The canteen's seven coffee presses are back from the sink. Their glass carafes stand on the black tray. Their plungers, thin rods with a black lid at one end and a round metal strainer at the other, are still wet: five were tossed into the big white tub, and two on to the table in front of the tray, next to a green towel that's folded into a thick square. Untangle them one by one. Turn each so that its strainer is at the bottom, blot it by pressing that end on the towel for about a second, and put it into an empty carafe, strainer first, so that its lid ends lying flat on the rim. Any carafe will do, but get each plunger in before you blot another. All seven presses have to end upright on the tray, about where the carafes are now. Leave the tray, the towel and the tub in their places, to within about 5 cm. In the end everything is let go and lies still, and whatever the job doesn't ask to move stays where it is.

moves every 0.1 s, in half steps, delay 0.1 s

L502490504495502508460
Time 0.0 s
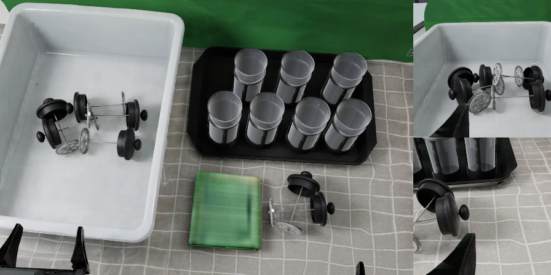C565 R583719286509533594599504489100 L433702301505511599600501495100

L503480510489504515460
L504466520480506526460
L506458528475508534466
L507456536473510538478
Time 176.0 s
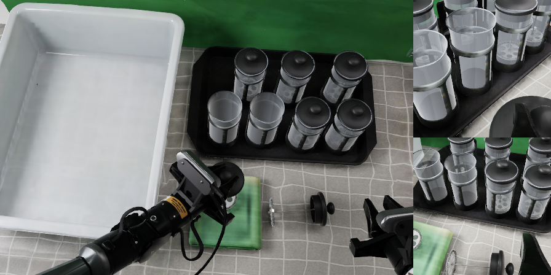C565 R569681304488550586599500513026 L512711328567542562568501427026

R507498491 L501562486493504509490
R504500496 L497560486491502509490
R502500498 L495564484489502513490
L493566483487502513490
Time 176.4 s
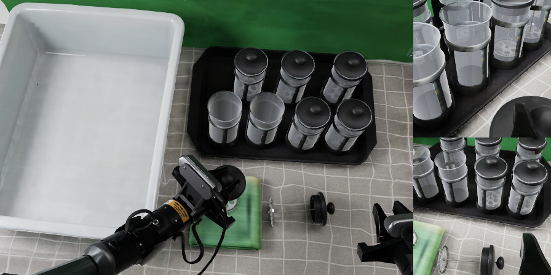C565 R571680303491551586599499511026 L513714328568540562567501426026

L492570481487502515490
L490572479485502517490
L490570479485504517490
L490566479485504515490
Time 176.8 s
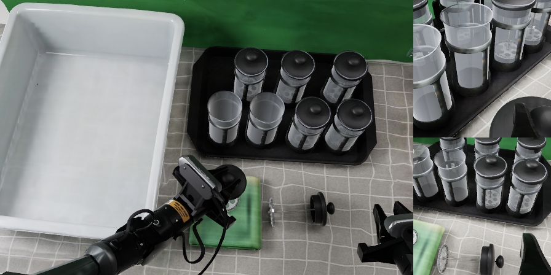C565 R571680302491552585599499511026 L513714328568539562567501426026

L490562481487504515490
L490558481487502513490
L493542485489502509490
L497526486493502507490
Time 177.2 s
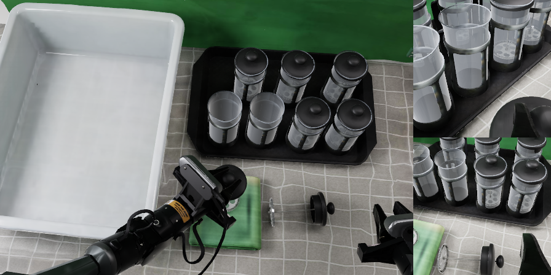C565 R571680302491552585599499511026 L513713328568539562567501426026

L499508488494502504490
L499494490496502502490
L501486490498502502490
L501478490
L503472492
L503470494
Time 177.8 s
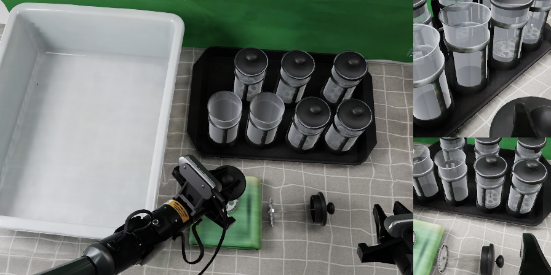C565 R571680302491552585599499511026 L513712328568541561567501426026

L503470494
L503472494
L503474494
L503474494
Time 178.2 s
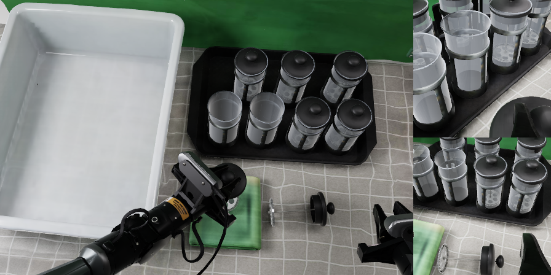C565 R571680302491552585599499511026 L513709327567541561567500426026

L503476494
L504482496
L504486496
L504490496
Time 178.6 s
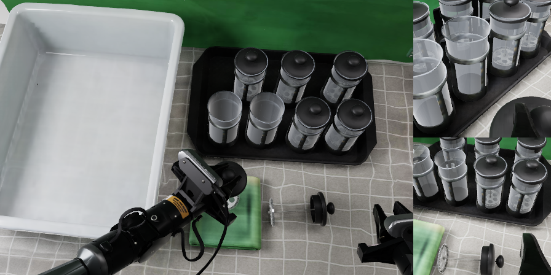C565 R571680302491552585599499511026 L513707327567541561567500426026

L503490494
L503490494
L504490496
L504492496
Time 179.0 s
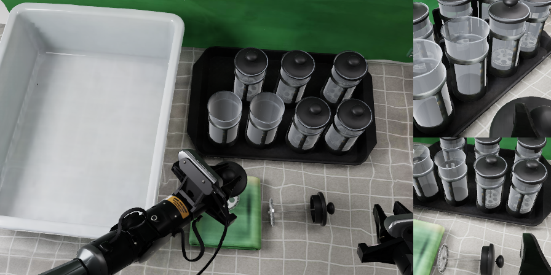C565 R571680302491552585599499511026 L513706327568541561567501426026

L502494498
hold
hold
hold
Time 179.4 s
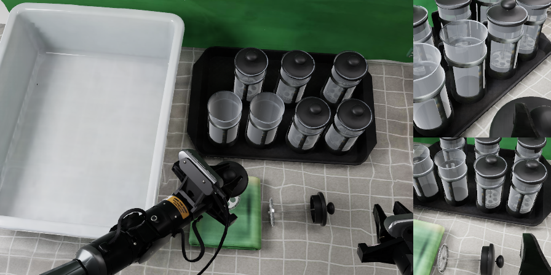C565 R571680302491552585599499511026 L513705327568541561567501425026

hold
L505480516
L511460533500496500490
L515430557500492498490
L512418573500488498490
L507414580498488500490
